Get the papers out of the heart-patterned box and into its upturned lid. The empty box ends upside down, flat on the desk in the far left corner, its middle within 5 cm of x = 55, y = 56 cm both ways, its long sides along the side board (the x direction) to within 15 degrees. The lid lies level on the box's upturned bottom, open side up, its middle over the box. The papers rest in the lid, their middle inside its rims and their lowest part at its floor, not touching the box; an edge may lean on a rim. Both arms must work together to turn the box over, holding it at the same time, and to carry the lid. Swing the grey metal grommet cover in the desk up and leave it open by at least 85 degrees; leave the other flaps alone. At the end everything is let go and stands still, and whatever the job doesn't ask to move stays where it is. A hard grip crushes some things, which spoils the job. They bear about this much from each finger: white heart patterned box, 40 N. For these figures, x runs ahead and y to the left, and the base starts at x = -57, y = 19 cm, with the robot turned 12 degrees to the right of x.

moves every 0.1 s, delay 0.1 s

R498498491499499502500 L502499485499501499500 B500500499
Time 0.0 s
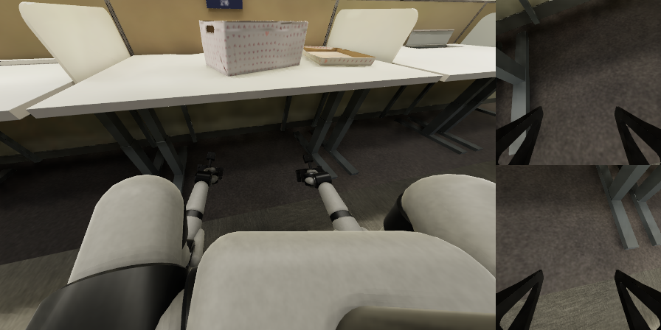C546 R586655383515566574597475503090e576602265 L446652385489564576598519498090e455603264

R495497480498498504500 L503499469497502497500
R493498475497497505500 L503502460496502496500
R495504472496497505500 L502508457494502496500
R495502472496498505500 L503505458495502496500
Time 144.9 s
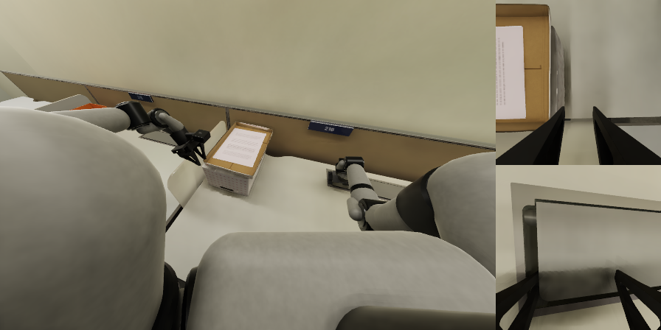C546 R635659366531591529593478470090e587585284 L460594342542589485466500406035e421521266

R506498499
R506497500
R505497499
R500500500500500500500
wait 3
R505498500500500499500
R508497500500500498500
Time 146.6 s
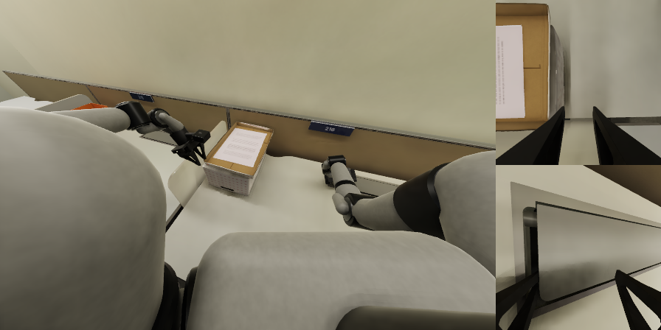C546 R635653366564575519577441476091e578585289 L460594342542589485466500406035e421521265

R504488501497500488500
R507490501499499496500
R511488503503494501500
R513486503505490502500e507527470
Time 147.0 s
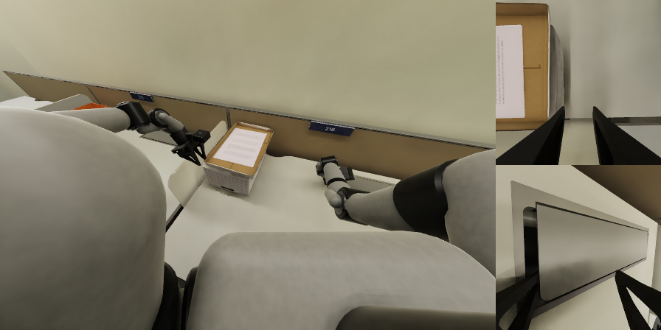C546 R635651367568571520574436479091e576586289 L460594342542589485466500406035e421521266

R515486503506488503500e511526466
R514489501505488503500
R514486503506486502500
R514483505507485503500
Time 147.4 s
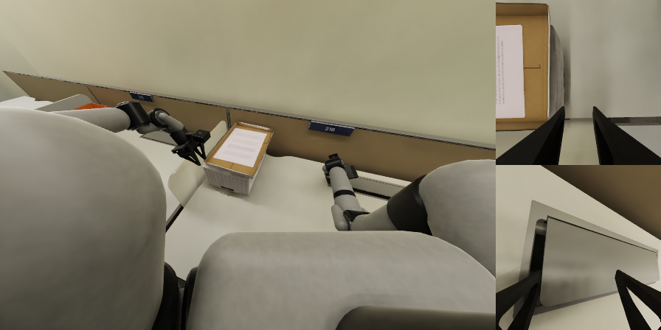C546 R635649370555574539583445490091e581594278 L460594342542589485466500406035e421521266

R514483508507484503500
R515483508507485502500
R516482510508485502500
R518481511508486502500
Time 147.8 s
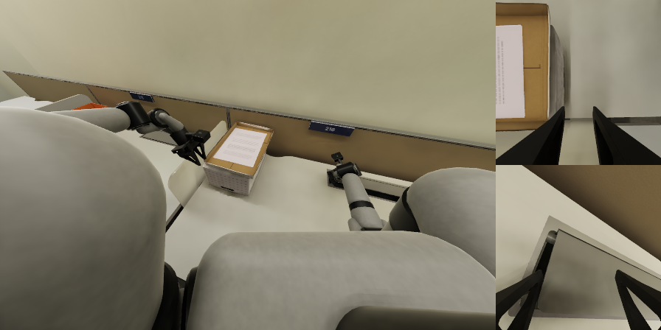C546 R635647374535574557588454506091e590595269 L460594342542589485466500406035e421521266

R519481511508486502500
R512485513507484505500
R504493513506483507500
R505496513506484506500
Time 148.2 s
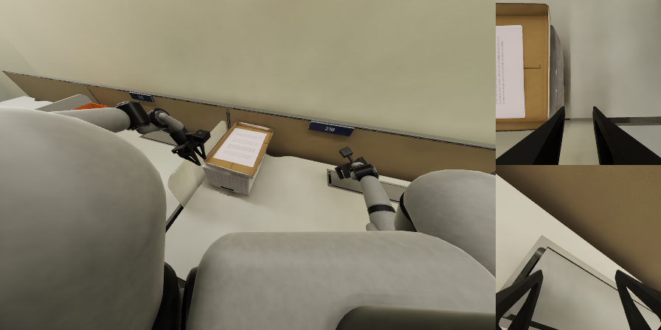C546 R640642379517569570588458521091e597592267 L460594342542589485466500406035e421521266

R508490517506489504500
R508485520504492503500
R505485516503496501500
R505487514
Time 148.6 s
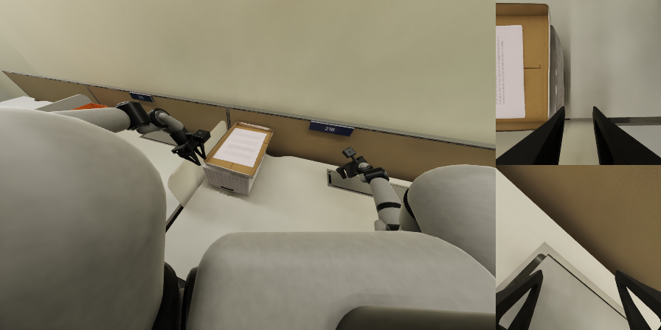C546 R642640385505566575587461529091e599588270 L460594342542589485466500406035e421521266

R504492512
R503493512
R500492511
R500493511
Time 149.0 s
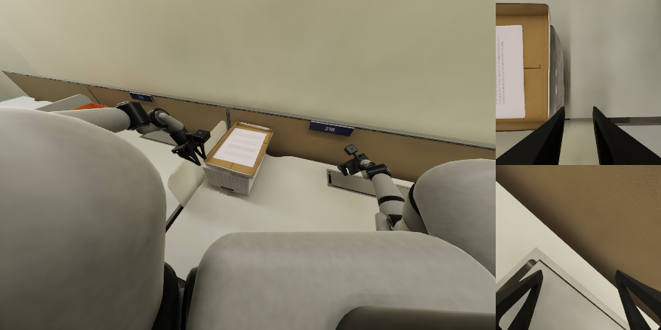C546 R644639387504566575587461529091e600584275 L460594342542589485466500406035e421521266

R502495510
R502495511
R501492510
R500493508
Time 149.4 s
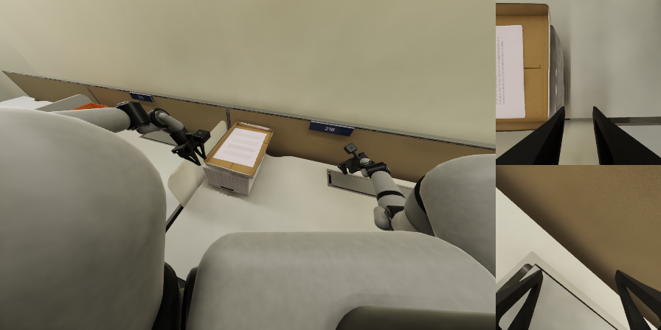C546 R645640390504566575587461529091e599581279 L460594342542589485466500406035e421521266

R500494508
R500496506
R499494505
R500494504
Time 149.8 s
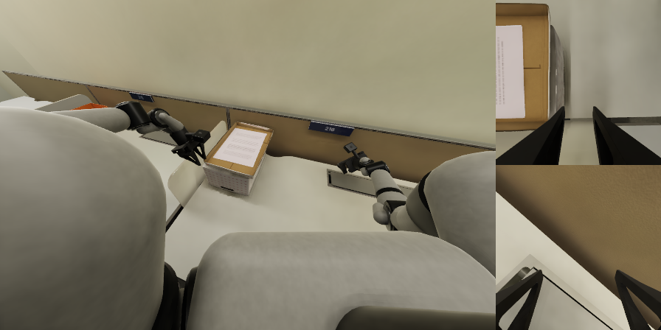C546 R645640391504566575587461529091e599580281 L460594342542589485466500406035e421521266

R500496503
R500495503
R500495503
R500495503
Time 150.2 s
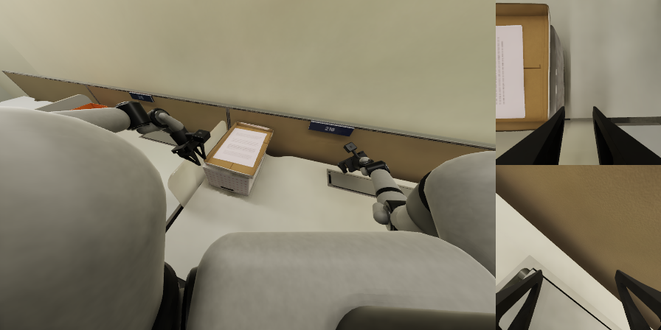C546 R645639391505566575587461529091e599580281 L460594342542589485466500406035e421521266

R501497502
R501497501
hold
hold
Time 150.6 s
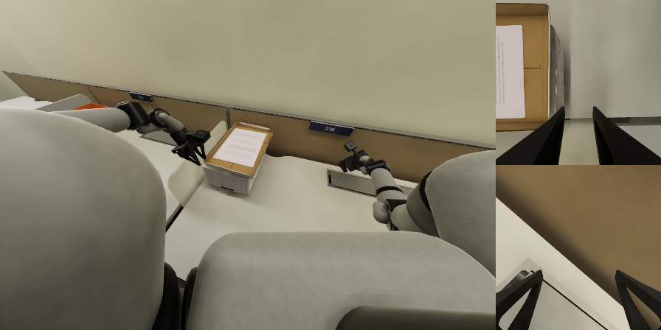C546 R645638392505565576587460529091e599580280 L460594342542589485466500406035e421521266

hold
R499495494
R499490489
R500486478
R502486468
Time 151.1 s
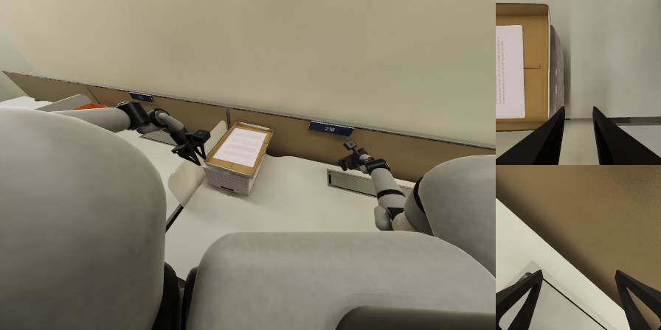C546 R643633390505564577587459529091e600584273 L460594342542589485466500406035e421521266

R500486463
R496490462
R494494465
R496499476
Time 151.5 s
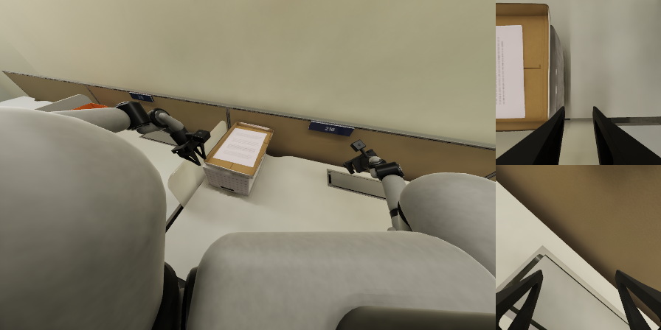C546 R642627377505564577587459528091e603591259 L460594342542589485466500406035e421521266

R496500481
R495498482
R495497482
R497500484
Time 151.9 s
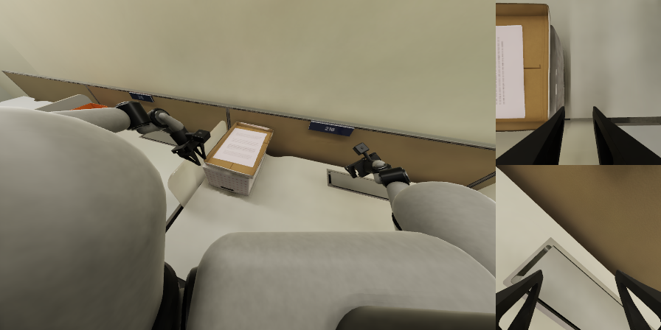C546 R640625371505564576587459528091e603593252 L460594342542589485466500406035e421521266

R496501487
R497499489
R498499490
R498499491
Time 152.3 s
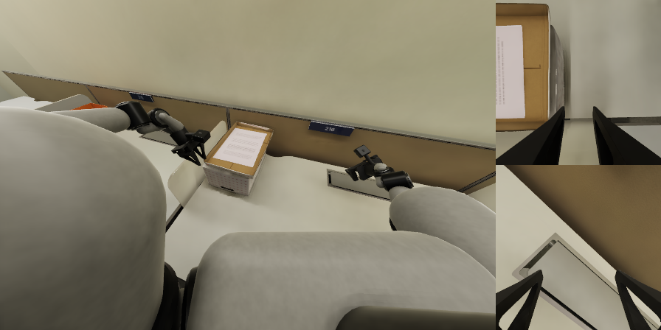C546 R639625367505565576587459529091e602595248 L460594342542589485466500406035e421521266

R498499491
R498499492
R499500494
R500501496
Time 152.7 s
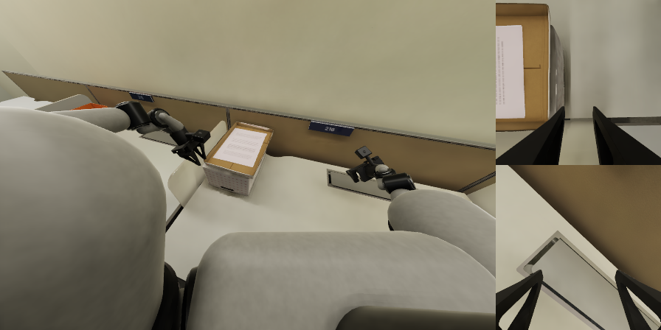C546 R638625365505565576587459529091e602595245 L460594342542589485466500406035e421521266

R500500498
hold
hold
hold
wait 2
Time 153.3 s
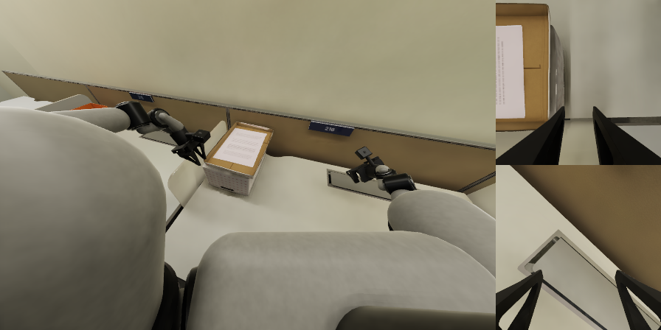C546 R638625364505565576587460529091e602595245 L460594342542589485466500406035e421521266

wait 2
R503501501500502501500e499499503
R511504504500509504500e497500510
R520510509500519507500e494500522
R523517513500527509500e490499533
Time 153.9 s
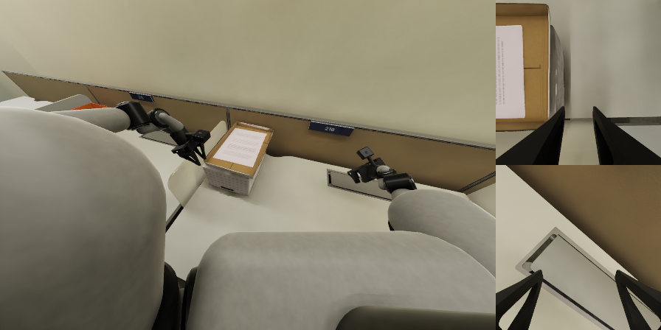C546 R643627364512566574592464518091e601595249 L460594342542589485466500406035e421521266

R515523514497529511500e487497541
R505526511492529511500e485494547
R490524510488527510500e484489550
R475519510485522508500e483485550
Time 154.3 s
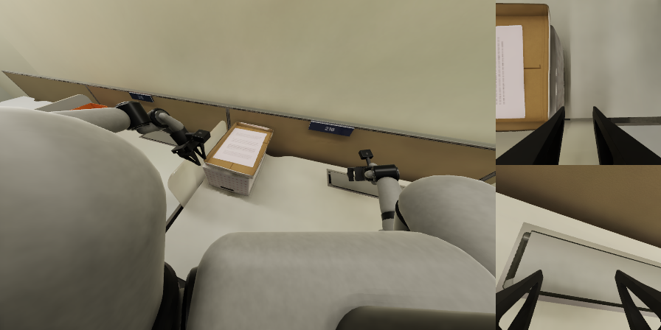C546 R647640366530577556595477481091e596593264 L460594342542589485466500406035e421521266

R467513508483516507500e482483546
R465505506484510504500e484483539
R469499505487506502500e487485529
R478497504492503501500e491490518
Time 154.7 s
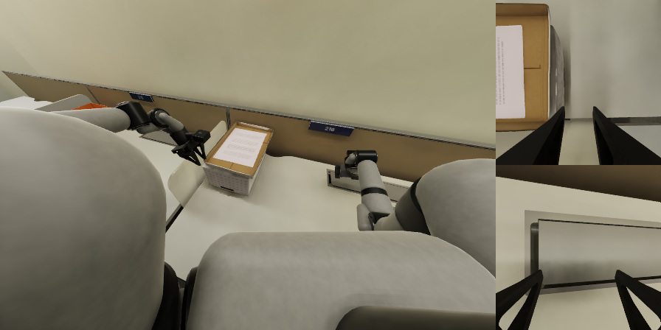C546 R635644366532589532593477470091e591588278 L460594342542589485466500406035e421521265

R491497503497501500500e496495509
R497498502
R498500501
R498500501
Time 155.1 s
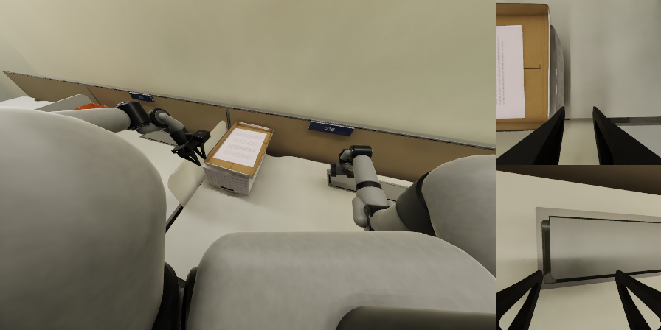C546 R633644366532590529592477470091e590587281 L460594342542589485466500406035e421521266

R498500501
R498500501
R498499501
R499498501
R500498501
R500498501
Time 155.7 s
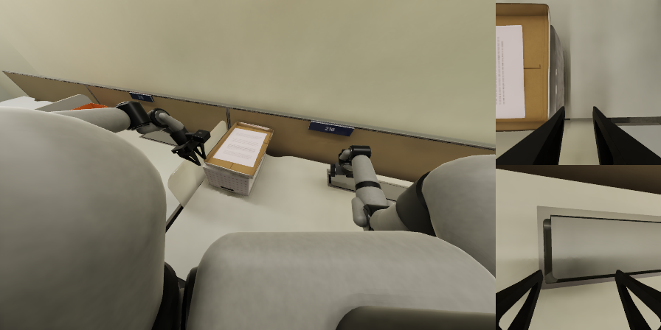C546 R633644367532590529592477470091e589587281 L460594342542589485466500406035e421521266

hold
hold
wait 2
R499507500
R498513500
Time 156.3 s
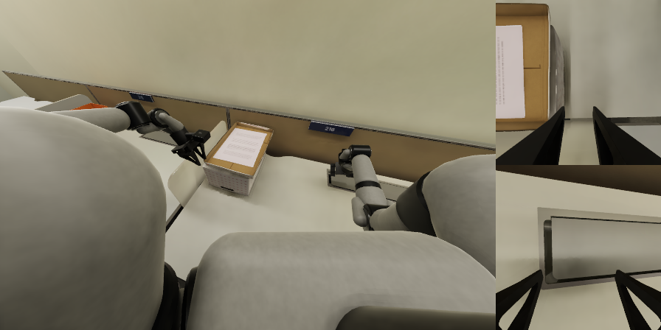C546 R633644366532590528592477470091e589587281 L460594342542589485466500406035e421521266

R498515501
R500507502
R502504501
R503503502
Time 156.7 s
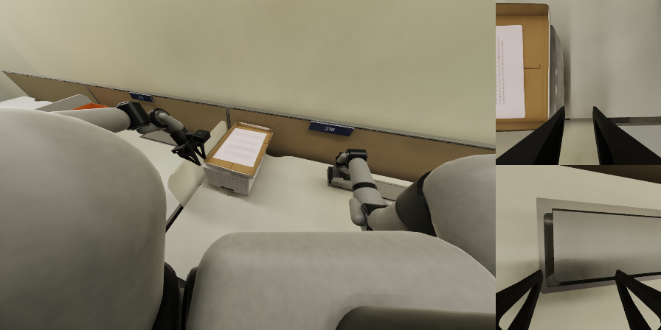C546 R632649366532591528593477470091e588587282 L460594342542589485466500406035e421521266

R503505501
R503504501
R503503502e494500503
R504503502e494500503
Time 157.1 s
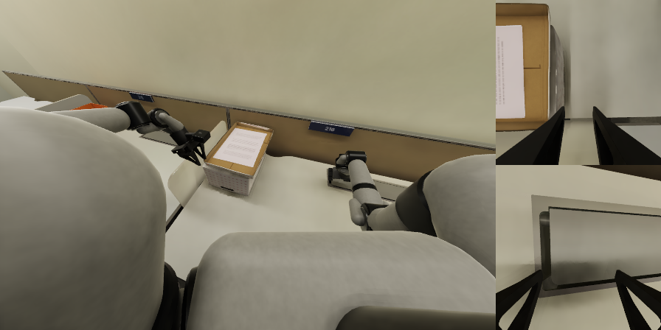C546 R633651366533590527592475470091e588587282 L460594342542589485466500406035e421521266

R501504502
R501502502
R501499502
R501498503
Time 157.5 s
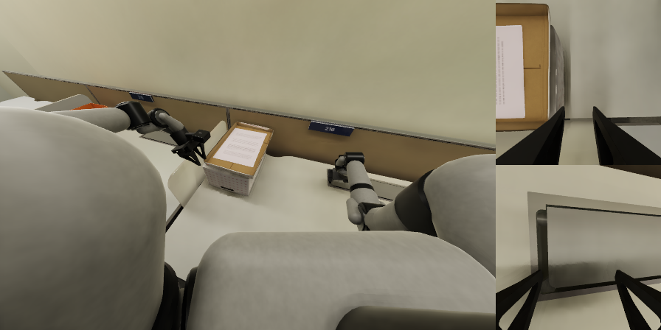C546 R633653365533590527592475470091e587587283 L460594342542589485466500406035e421521266

R501498503
R501498503
R501498502
R501499501
R501498501
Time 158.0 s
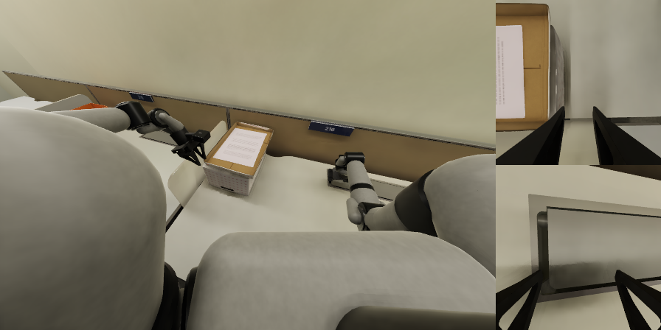C546 R633653366532590528592476470091e587587283 L460594342542589485466500406035e421521266

hold
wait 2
R503502500
R505504501
R504502501
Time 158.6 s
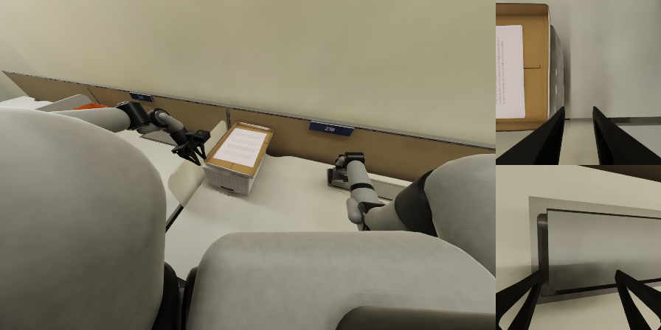C546 R634654366532590529593476470091e587586283 L460594342542589485466500406035e421521266

R502502501
R501503501
R502505499
R502505499
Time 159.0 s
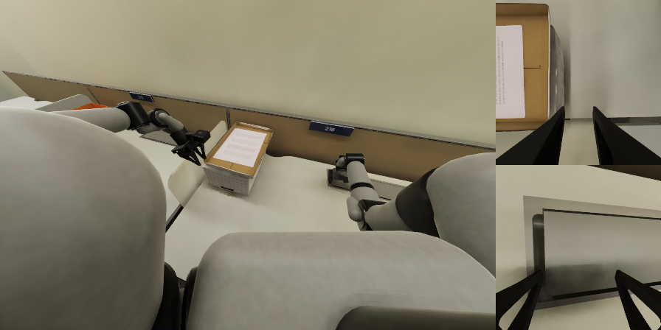C546 R635655366533590529592476470091e587585284 L460594342542589485466500406035e421521266

R502504500
R503503500
R504502499
R505502498
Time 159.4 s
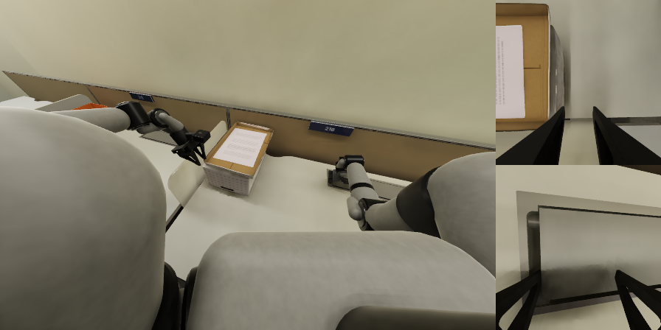C546 R636657366532590529593477470091e587585284 L460594342542589485466500406035e421521266

R506501498
R507500498
R506498499
R505497499
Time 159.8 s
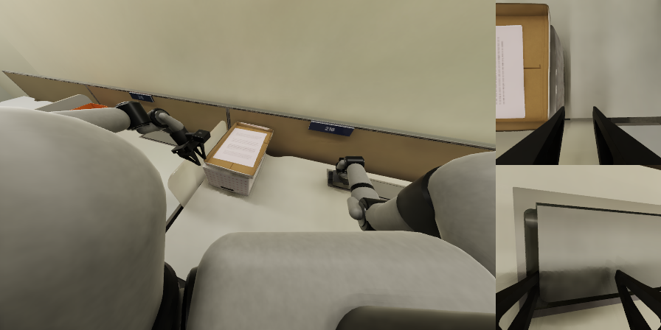C546 R636658366531591529593477471091e587585285 L460594342542589485466500406035e421521265

R505497499
R505497499
R505497499
R504498499
R504498499
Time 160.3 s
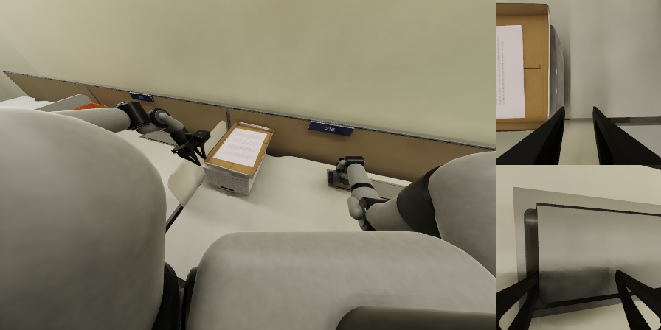C546 R636658366531591529593478471091e587585285 L460594342542589485466500406035e421521265

R504498499
R505498499
R507498498
R507495498498500493500
R506491498496501487500
R506488498494501481500
R505487498494501480500
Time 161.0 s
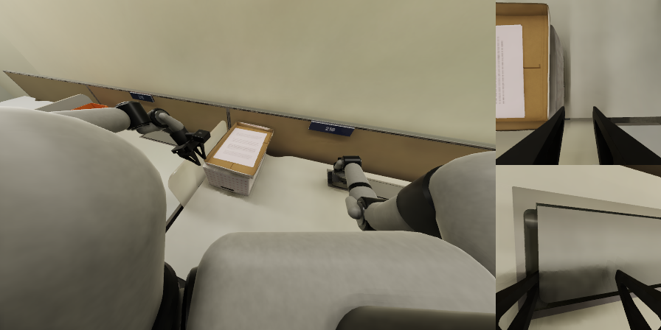C546 R636657366541587526590466472091e585584286 L460594342542589485466500406035e421521265

R505486499493501480500
R504485499493501480500
R504485499494500480500e477496513
R503486499494500479500e475493515
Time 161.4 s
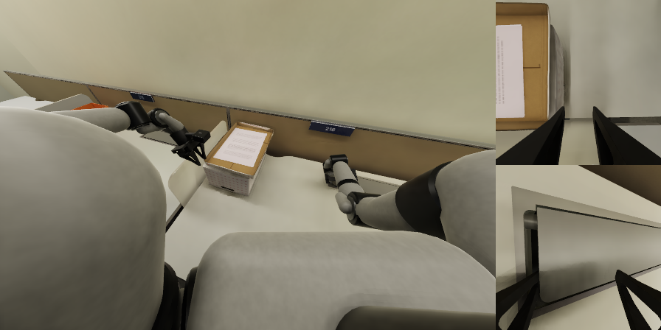C546 R636653366562576519578442476092e580584289 L460594342542589485466500406035e421521265

R505489499497500487500
R508489500499500495500
R511489501503495501500
R513487503505490502500e509526471
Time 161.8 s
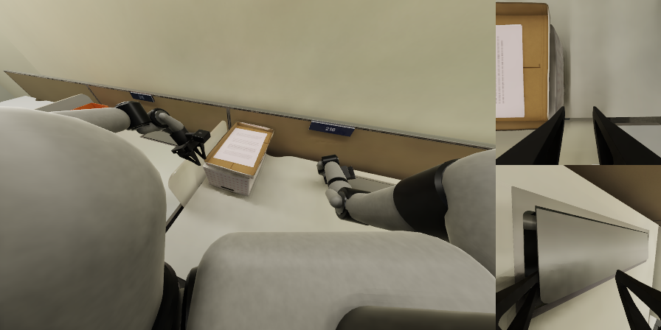C546 R636650367567572520574436480091e577585289 L460594342542589485466500406035e421521266

R514488502506488503500e513526467
R512492500505487503500
R511491501506486503500
R510490503506485504500
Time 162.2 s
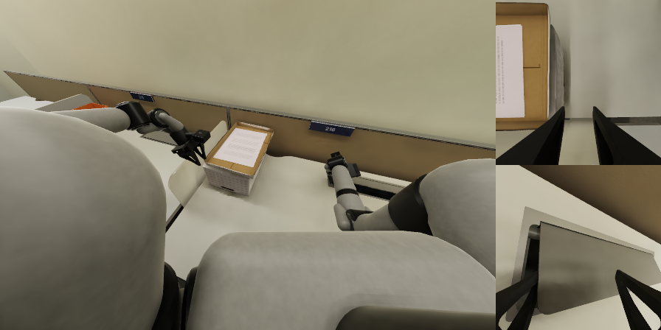C546 R638646371555573540582444490091e582593279 L460594342542589485466500406035e421521266

R508493500503492502500
R507497497
R505498496
R505498496
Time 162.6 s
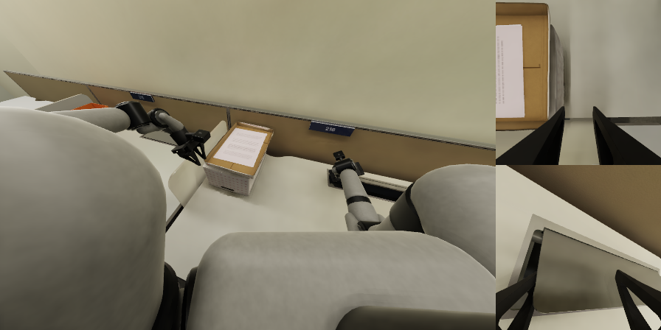C546 R638646372549574546585447495091e588594272 L460594342542589485466500406035e421521266

R505498496
R505498496
R505498496
R505497497
R509492500503495500500
R513488503506489501500
R514488506507486503500
R513490506506486504500
R506492510507484507500
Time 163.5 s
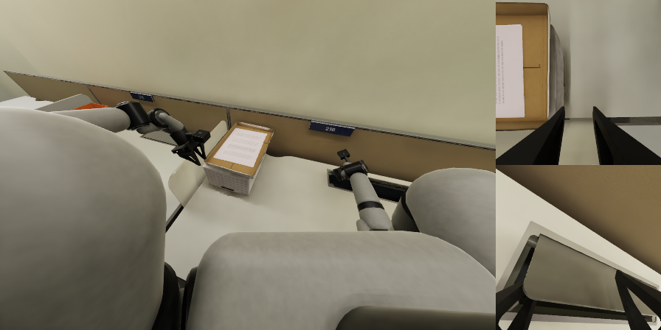C546 R643642375536571560587450506091e593594268 L460594342542589485466500406035e421521266

R503493512507483507500
R504494512506484507500
R505496512506485507500
R507493515505488506500
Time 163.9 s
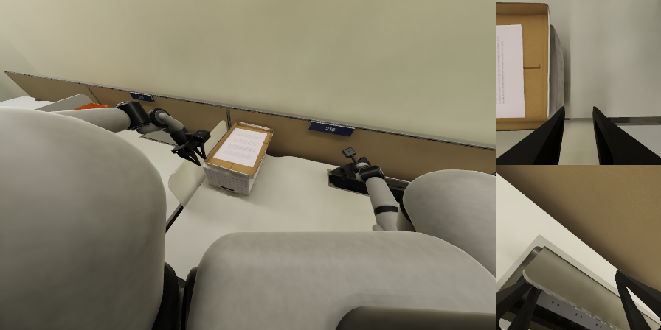C546 R645639380516567573587456522091e599590266 L460594342542589485466500406035e421521266

R500493519504491505500
R496494515502494504500
R495495514501497502500
R494498513
